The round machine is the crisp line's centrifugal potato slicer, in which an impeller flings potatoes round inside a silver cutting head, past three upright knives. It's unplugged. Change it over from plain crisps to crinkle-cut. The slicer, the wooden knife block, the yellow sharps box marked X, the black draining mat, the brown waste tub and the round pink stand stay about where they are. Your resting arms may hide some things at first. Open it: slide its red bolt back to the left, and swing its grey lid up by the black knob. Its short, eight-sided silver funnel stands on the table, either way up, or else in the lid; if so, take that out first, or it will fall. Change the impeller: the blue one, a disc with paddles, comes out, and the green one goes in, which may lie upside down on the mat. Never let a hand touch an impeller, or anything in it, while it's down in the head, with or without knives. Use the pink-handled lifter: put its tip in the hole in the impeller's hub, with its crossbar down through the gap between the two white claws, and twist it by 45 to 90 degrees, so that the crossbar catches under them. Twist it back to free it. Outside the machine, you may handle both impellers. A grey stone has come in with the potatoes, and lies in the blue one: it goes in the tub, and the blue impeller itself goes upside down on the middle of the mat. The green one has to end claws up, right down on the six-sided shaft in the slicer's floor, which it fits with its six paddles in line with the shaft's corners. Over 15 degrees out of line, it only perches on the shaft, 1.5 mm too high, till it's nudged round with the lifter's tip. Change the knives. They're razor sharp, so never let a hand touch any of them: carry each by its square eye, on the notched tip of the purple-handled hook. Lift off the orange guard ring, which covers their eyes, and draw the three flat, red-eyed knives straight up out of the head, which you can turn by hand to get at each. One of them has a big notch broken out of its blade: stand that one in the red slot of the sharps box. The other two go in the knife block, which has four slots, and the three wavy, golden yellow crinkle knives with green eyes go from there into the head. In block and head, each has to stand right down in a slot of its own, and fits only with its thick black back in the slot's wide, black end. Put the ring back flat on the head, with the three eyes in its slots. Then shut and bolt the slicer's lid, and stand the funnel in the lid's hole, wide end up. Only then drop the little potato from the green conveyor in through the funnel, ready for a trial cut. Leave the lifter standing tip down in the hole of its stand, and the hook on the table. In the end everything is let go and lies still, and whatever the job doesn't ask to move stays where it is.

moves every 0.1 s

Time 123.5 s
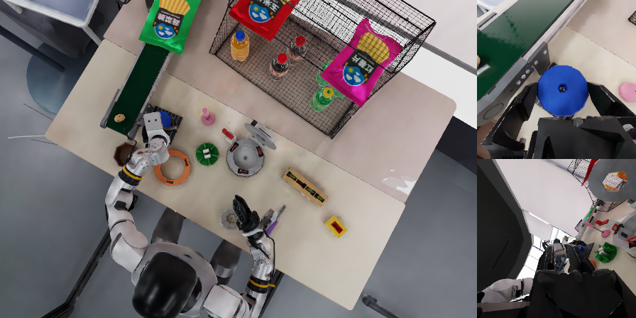C585 R497771247454470584526586544019e507788162 L434805311488570570598500517077e410777245

L498499501
hold
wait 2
L499504500
L499508500
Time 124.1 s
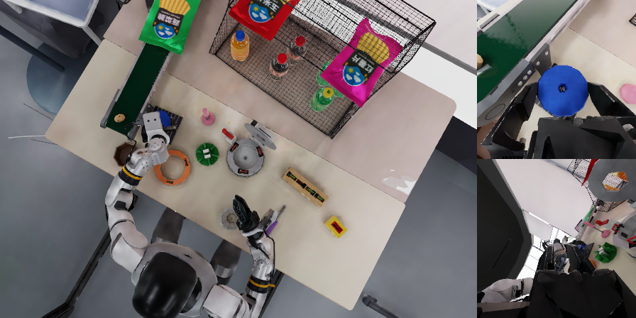C585 R497771247454470584526586544019e507788162 L433805311487570570598500519077e410777245

L500511500
L501509499
L502510498
L502511498
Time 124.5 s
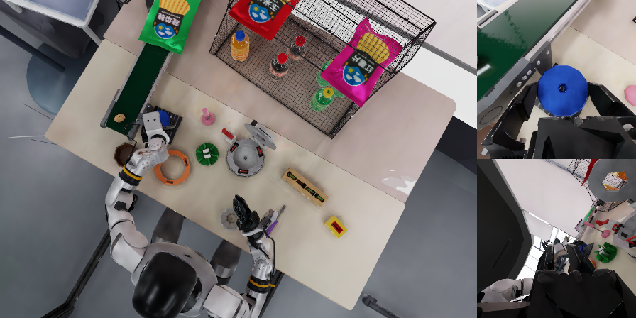C585 R497771247454470584526586544019e507788162 L433807312486569571598500519077e410777245

L502512498
L502512497
L502509497
L503506497
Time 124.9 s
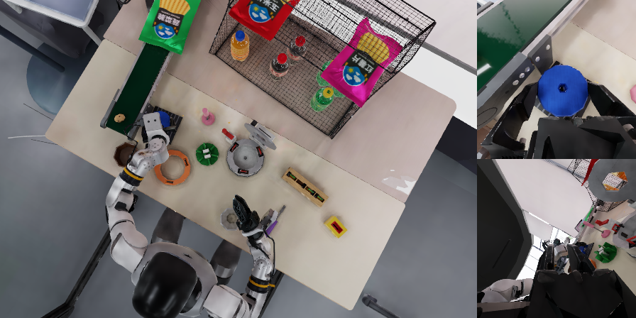C585 R497771247454470584526586544019e507788162 L432809312486569571598500519077e410778244

L503505498
L503504498
L503504498
L504504498
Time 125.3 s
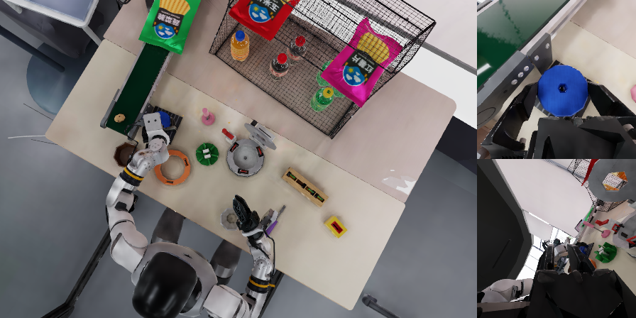C585 R497771247454470584526586544019e507788162 L433810312486570570598500519077e410778244

L503503498
L501502499
hold
hold
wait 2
